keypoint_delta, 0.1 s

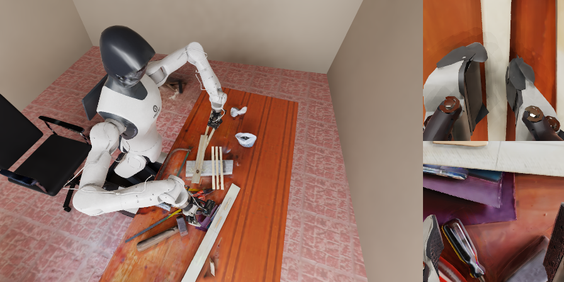R -49 1040 342, 49 85 -20, -38 0 -93, 78. L 28 1158 1035, -8 98 -19, -93 0 37, 14. Camera 1170, 0 79 62, 100 0 0

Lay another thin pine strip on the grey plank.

R500500500501500504498500496 L503498507513501495487501506
